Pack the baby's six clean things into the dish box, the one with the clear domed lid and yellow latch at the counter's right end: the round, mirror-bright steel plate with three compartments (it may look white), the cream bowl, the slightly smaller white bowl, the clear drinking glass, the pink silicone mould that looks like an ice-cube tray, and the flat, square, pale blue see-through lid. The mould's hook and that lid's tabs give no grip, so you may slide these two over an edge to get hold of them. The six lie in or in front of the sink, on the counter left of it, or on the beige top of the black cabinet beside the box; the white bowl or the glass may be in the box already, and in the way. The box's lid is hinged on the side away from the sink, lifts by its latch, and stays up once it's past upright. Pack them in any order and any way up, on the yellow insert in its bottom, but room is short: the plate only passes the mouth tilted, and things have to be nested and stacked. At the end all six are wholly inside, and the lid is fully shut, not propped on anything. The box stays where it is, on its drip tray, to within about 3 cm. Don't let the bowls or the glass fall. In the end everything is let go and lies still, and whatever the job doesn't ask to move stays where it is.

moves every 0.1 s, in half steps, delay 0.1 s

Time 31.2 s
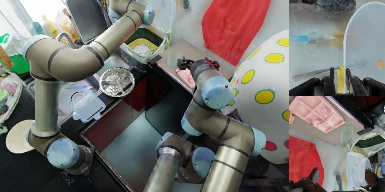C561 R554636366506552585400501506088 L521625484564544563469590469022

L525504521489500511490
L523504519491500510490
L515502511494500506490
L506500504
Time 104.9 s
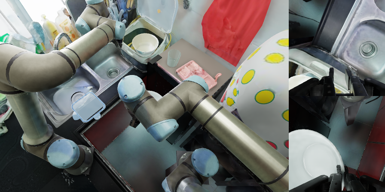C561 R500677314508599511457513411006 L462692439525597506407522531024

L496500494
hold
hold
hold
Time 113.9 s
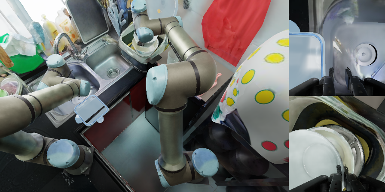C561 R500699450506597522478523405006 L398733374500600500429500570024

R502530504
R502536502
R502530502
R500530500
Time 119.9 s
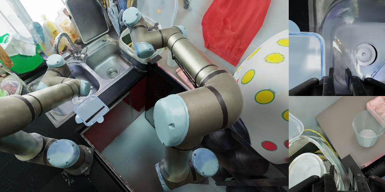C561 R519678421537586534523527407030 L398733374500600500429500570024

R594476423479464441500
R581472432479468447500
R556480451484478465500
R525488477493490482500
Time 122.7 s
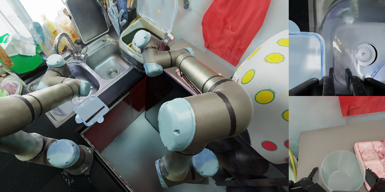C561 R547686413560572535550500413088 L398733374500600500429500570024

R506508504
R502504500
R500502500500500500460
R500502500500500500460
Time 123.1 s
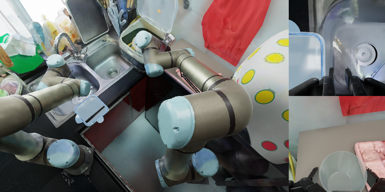C561 R548687413560572535550500413088 L398733374500600500429500570024

R500502500500500500460
R500502500500500500460
R500502500500500500460
R500502498500500500460
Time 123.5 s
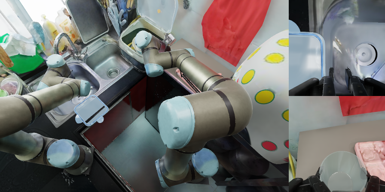C561 R548687413560572535550500413070 L398733374500600500429500570024

R500502498500500500460
hold
hold
hold
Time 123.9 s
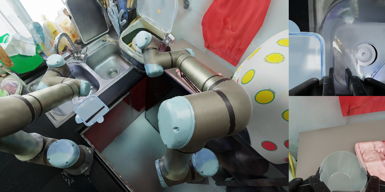C561 R548687413560572535550500413070 L398733374500600500429500570024

hold
R498494498
R496484498
R496476498
R496470500
R496472498
R496472498
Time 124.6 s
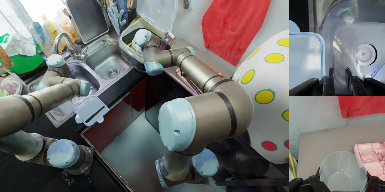C561 R548683413560572534550499413070 L398733374500600500429500570024

R496480500
R498486500
R498494500
R500496500
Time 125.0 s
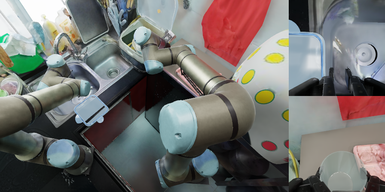C561 R547681413560572534550500413070 L398733374500600500429500570024

R500494500
R500494500
R500496500
R500496500
R500494500
R500496500
R500496500
R500496500
R500496500
R491490516502500502490
R467480554504498506490
R433470601507494512490
R408466635509492516490
R399466639509492518490
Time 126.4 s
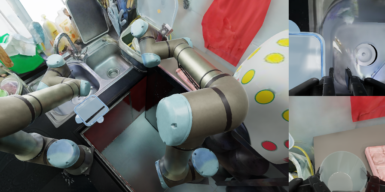C561 R540677424556573538552505414070 L398733374500600500429500570024

R408474621509494516490
R434484581507496512490
R470494538502498506490
R492500508
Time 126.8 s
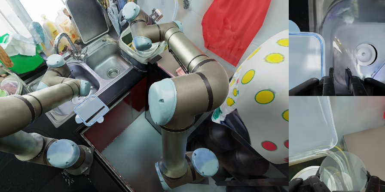C561 R525673444548576544554514417070 L398733374500600500429500570024

hold
hold
hold
R491510514498500498490
R470538546492498496490
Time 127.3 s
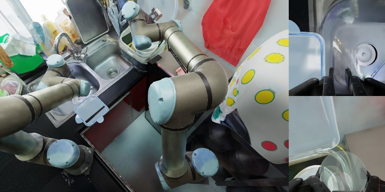C561 R525673444548576543554513417070 L398733374500600500429500570024

R442576585482494495490
R421614606476492493490
R417634604474492493490
R426632582476494493490
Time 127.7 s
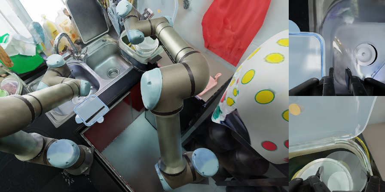C561 R513690461549580535558500418070 L398733374500600500429500570024

R450592550484496495490
R475548521492498496490
R494514504
hold
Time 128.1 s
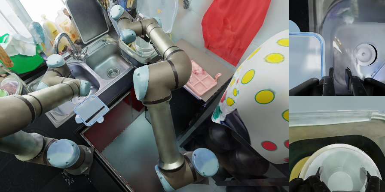C561 R507702467551581530559493419070 L398733374500600500429500570024

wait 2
R500512500
R500524500
R500534498
R500536498
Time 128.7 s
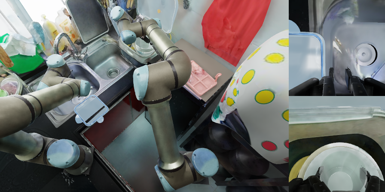C561 R507705467551581530559493419070 L398733374500600500429500570024

R500534498
R498532498
R500522498
R500510498
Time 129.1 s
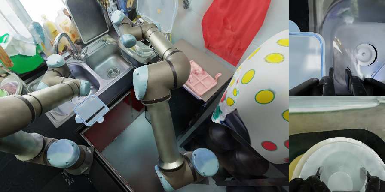C561 R507711467551581530559493419070 L398733374500600500429500570024

hold
R500500500500500500518
R500500500500500500518
R500500500500500500518
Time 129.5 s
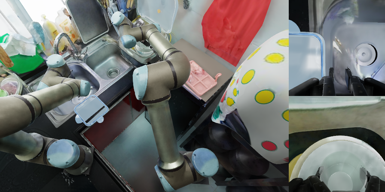C561 R507711467551581530559493419075 L398733374500600500429500570024

R500500500500500500513
hold
hold
hold
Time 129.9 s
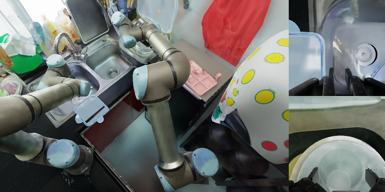C561 R507711467551581530559493419088 L398733374500600500429500570024

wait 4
R496490498
R494478496
R492468494
R492460494
R492462494
R490462496
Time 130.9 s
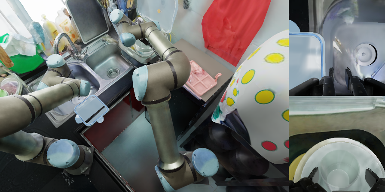C561 R505706466551581530559493419088 L398733374500600500429500570024

R490462496
R492466496
R496478496
R498490498
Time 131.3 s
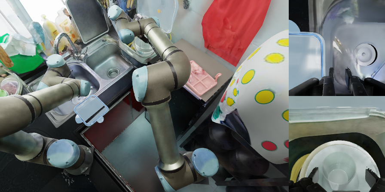C561 R504701465551581530559493419088 L398733374500600500429500570024

R498494500
R500494500
R500494500
hold
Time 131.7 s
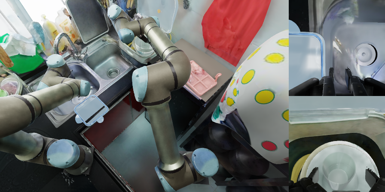C561 R504700465551581530559493419088 L398733374500600500429500570024

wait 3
R500498498502498502500
R502498496504496502500
R502496494508494502500
R504494492510492502500
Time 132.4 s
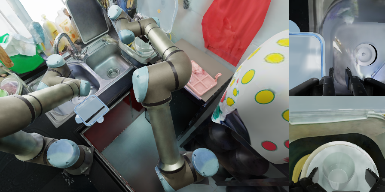C561 R504700465550580533560496420088 L398733374500600500429500570024

R503492488512490501500
R505490482514488501500
R507488476516488501500
R511486469518488501500
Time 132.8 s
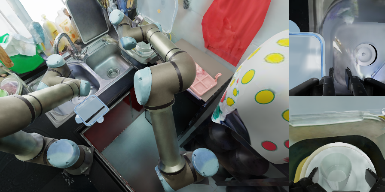C561 R505698462546577543566503424088 L398733374500600500429500570024

R512484461520488501500
R516482453522486501500
R517478443524486499500
R523474435524486499500
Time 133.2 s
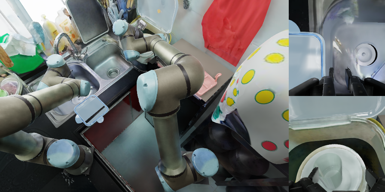C561 R507695455542572555571512430088 L398733374500600500429500570024

R526474425524486499500
R530472416524486499500
R532470410524488497500
R535470404524490497500
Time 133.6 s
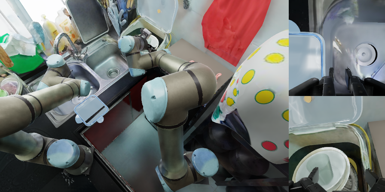C561 R512690441538562569576521439088 L398733374500600500429500570024

R537468398524490495500
R539470396524490495500
R539470396524490495500
R539472396522492497500
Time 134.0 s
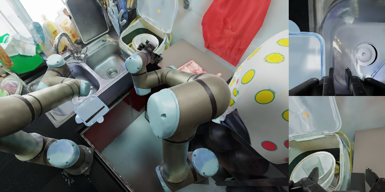C561 R519685423535549580581528448088 L398733374500600500429500570024

R537472398520494497500
R535474404518494495500
R534478412516496495500
R530482424514496495500
